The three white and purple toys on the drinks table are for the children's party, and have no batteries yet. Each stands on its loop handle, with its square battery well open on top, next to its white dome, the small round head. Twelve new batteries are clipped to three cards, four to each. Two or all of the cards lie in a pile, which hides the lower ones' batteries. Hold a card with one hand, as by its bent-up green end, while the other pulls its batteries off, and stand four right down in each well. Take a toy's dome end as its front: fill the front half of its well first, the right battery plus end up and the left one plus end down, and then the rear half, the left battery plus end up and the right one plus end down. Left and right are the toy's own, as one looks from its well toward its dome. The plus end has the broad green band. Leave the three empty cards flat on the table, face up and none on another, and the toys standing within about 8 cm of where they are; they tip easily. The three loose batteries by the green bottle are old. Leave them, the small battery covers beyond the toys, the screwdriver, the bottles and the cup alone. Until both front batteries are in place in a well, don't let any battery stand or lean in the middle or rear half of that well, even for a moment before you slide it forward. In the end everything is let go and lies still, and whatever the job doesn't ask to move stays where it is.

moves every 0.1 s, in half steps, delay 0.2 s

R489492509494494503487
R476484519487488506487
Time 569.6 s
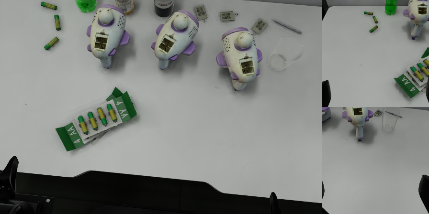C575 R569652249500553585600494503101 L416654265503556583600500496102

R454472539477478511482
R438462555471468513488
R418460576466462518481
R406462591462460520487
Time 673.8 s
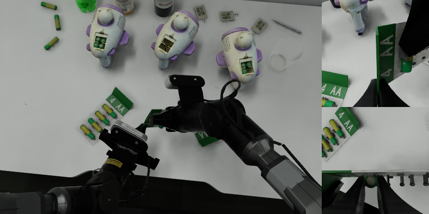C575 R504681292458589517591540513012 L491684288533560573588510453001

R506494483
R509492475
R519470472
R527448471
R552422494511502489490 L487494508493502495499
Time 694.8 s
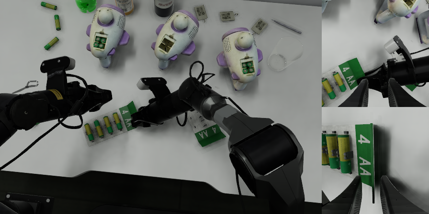C575 R484712296435575486570566528019 L470668302551578536584447496021

R497508506
R499508506
R501508506
R501508506
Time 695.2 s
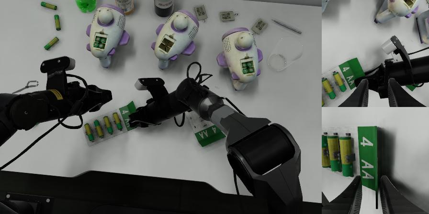C575 R483712296435574486569566528019 L470668302551578536584447496021

R501508506
R501508506
R500506504
R502506502
R502506500
R502504500
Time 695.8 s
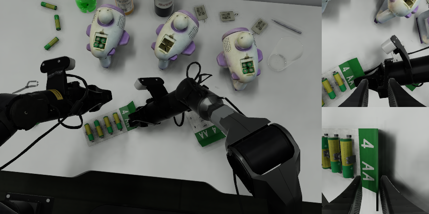C575 R482712296434574487569566529019 L470668302551578536584447496021

R502504500
R502504500
R502504500
R502504500
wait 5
R500502500500500500481
R500502500500500500481
R500496496498500500494
R500494496
R500494496
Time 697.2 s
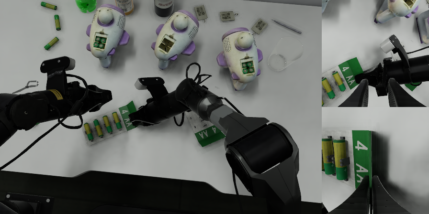C575 R483713297435575488570565529001 L470668302551578536584447496021

R500494496
R500480496
R500464496
R505452487498512498499
R508440479500524496499
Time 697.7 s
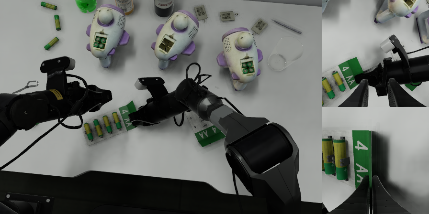C575 R483713297435575488571565528001 L470668302551578536584447496021

R511432475502540496499
R515428476504550496499
R520430478504558498499
R522432479506560501499
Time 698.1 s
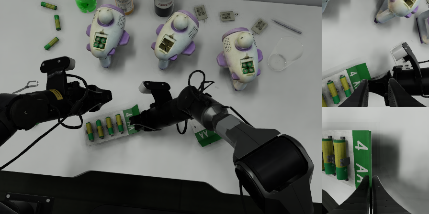C575 R486707292438579495577561516001 L470668302551578536584447496021

R522436483506562503499
R525438485507562505499
R523440487507562509499 L500494498496492496500
R523444489509562511499 L500488496493484491500
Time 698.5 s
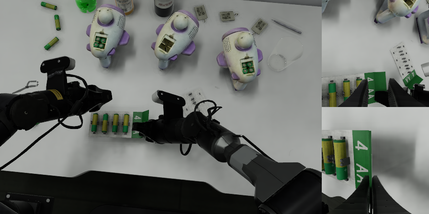C575 R490699287443581515580559491001 L470668302551578536584447496021

R523446493510562515499 L509478493484472482500
R524448495510562517499 L517474492479466476500
R522450498510560519499 L533474492473462471500
R522454500510560521499 L546470495468460467500
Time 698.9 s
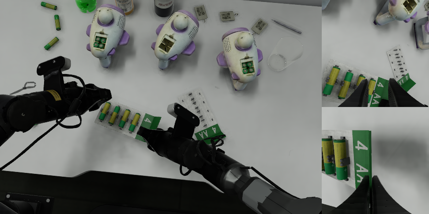C575 R494693283449578536572562467001 L470666302552577537581441507021

R518456502511560525499 L554468500466458466500
R517456504513558527499 L561470503464458466500
R515456508515554526499 L563478507460458466500
R513456511517554526499 L563482509460458468500
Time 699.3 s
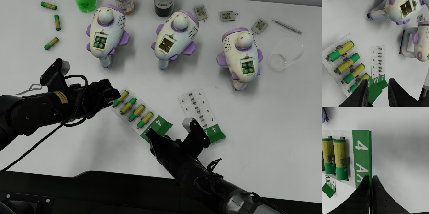C575 R497689282458573554552568448001 L477661300557574536565433536021

R514460515517556528499 L564486511460456470500
R512464515517556528499 L566488513458456470500
R510472519517556528499 L562492515457456473500
R504478520519556528499 L558498518459456474500
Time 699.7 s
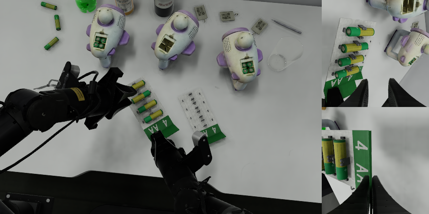C575 R499685282467563570526577442001 L487659300561572533541436564021

R496478523521552528499 L548504519461458478500
R492482521523546526499 L540510518464460480500
R490486517520536520499 L526512519472468485500
R488488515518528516499 L518512516479474490500
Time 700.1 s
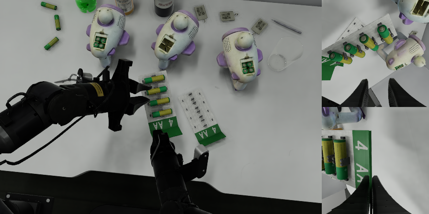C575 R500684284483553583499584446001 L495659302562572531515450586021

R491486511511518511499 L513508513489484495500
R495484509509510505499 L511502511496492496500
R497484506506504503499 L509500509
R496484504504502502499 L507498507
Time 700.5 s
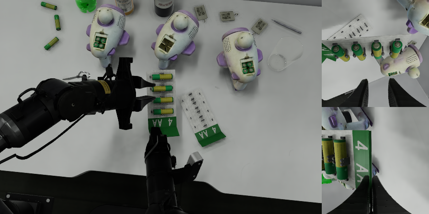C575 R498685286491547588486587452001 L496661303562573530501461592021

R496486504 L507498507
R496484504 L507496507
R496486504 L507498507
R498490502 L504498504
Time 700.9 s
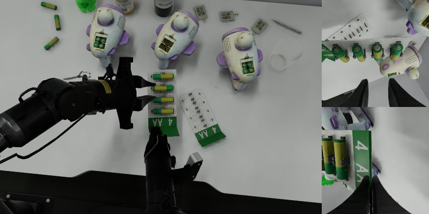C575 R498684286492546588485587453001 L497662303562573531500461592021

R498494502
R500496500
hold
hold
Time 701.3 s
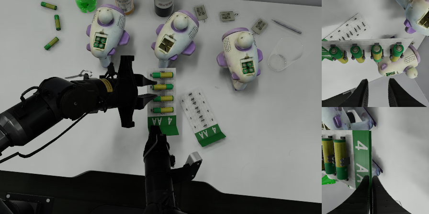C575 R498683287492545589485588454001 L497661304562572531500460592021

hold
L488508517498498498500
L478514535
L476522551494498499500
L480524555492498497500
L490518533492500497500
L495510513494500497500
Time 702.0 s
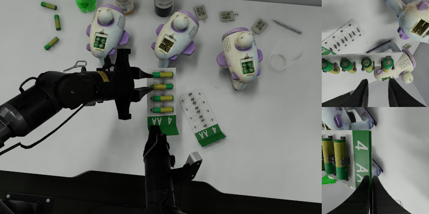C575 R498683287492545589485588454001 L495664310562572531499460592021

hold
L500500496
L498500496
L498500496
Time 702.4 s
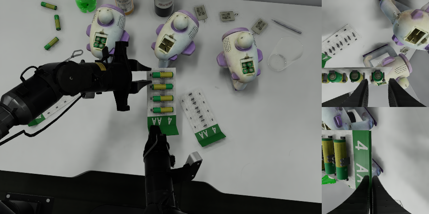C575 R498683287492545589485588454001 L494665313562572531499462592021

L500500496
hold
hold
hold
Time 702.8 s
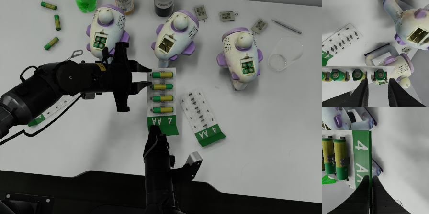C575 R498683287492545589485588454001 L494665313563572529499463593021

hold
L509508505
L517518510
L526522513
L532522513
L531514511
L529510507
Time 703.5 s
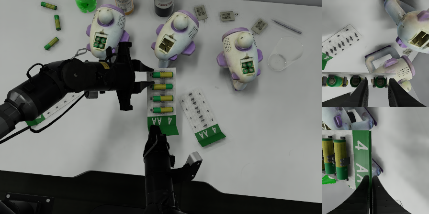C575 R498683287492545589485588454001 L496668314563573528498465594021

L517508504
L508504503
L504504504
L504504502
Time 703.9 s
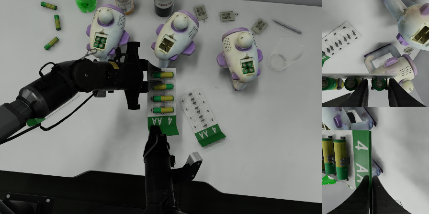C575 R498683287492545589485588454001 L500669315563572529499464593021

L504504502
L504504502
L502504502
hold
hold
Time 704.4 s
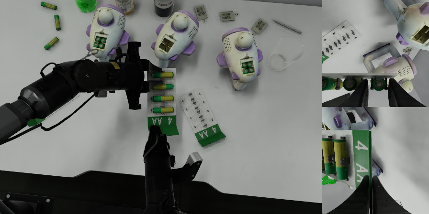C575 R498683287492545589485588454001 L500669315563572529499463593021

hold
L498502500502500502479
L498502500500500502479
L500502498500500502488
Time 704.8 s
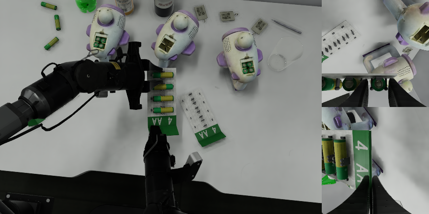C575 R498683287492545589485588454001 L500669315563572530498463593017

L500502498500500502488
L500500498502502502488
L500496496
L501490494
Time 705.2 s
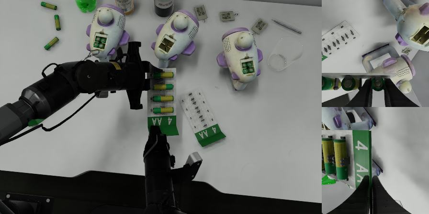C575 R498683286492545589484587454001 L500670315563572530497463593012

L505484491
L507476489
L507458489506504497490
L507440489509506493490
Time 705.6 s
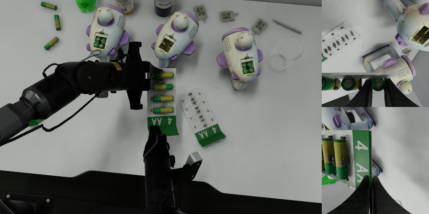C575 R498683286492545589484587454001 L500670315562572530498463593012

R504502500501496492499 L507440493520518500490
R508510499500492484499 L510444499531528509490
R511520495501484472499 L511452505540538516490
R515526492502480460499 L509456511545542521490
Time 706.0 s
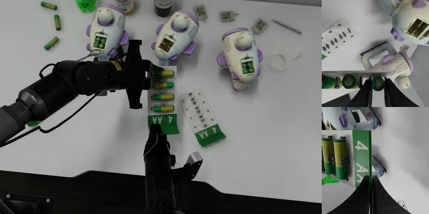C575 R499681287493543590486589457001 L501666315562572532502458591012

R517526492503474451499 L506460519547542523490
R517526492504472445499 L504468522547542525490
R517526492506470443499 L504482520544542529490
R515524494508470443499 L504490518542542532490
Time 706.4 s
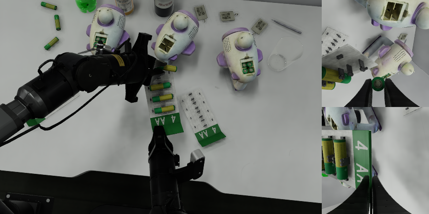C575 R501683286492542590509591459001 L502661318561571534526441577013

R515522494508470443499 L504492520542544532490
R516520496510470443499 L502492522542544534490
R514518498509470441499 L502492522540544534490
R512516501512470442499 L502494522540542534490
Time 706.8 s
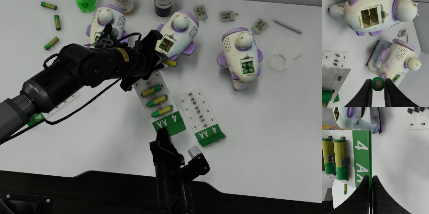C575 R503685285489541591542584467001 L503660321558573536551433554013

R510514501512472442499 L502494522540542536490
R510512503514472442499 L503496524538542536490
R511510505514472442499 L503496524538542536490
R509508507514472442499 L501496524536542536490
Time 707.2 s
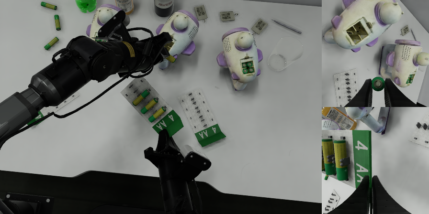C575 R504686285484539591570569483001 L503661325552576539573437526013

R507506507514474442499 L501496526536544538490
R503504508516474444499 L501498526536544538490
R501502508516474444499 L501500526536542538490
R501500508518472446499 L501500526534542538490
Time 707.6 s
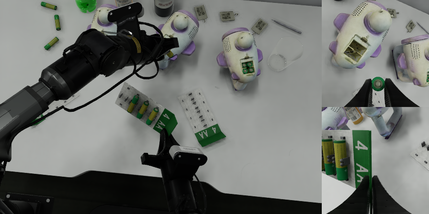C575 R504686286480537591589545502001 L503662330546578541587451496013

R501500510516474448499 L501502526533542541490
R501498510517478452499 L501502528533542541490
R501498510514484462499 L501504524529538539490
R505496508511488471499 L500506522526536535490
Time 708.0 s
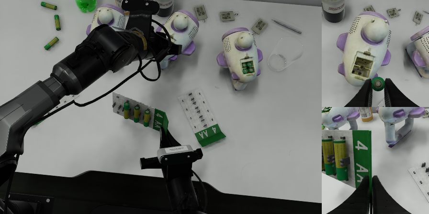C575 R503685287475534591597516521001 L503664335540580545591473468013

R507500505506494483499 L502508518519528528490
R509502505503498492499 L504510516512520521490
R506502503 L503502510508512513490
R508502503 L502494504505506506490
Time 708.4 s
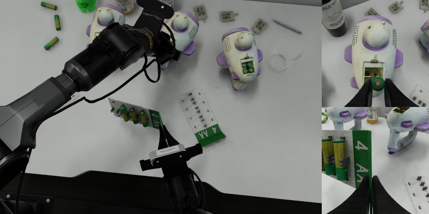C575 R502684287473533590596499529001 L503668338533581548586494449013

R508504503 L500488500
R508504503 L502486500
R506504503 L502486500
R504502502 L502486500
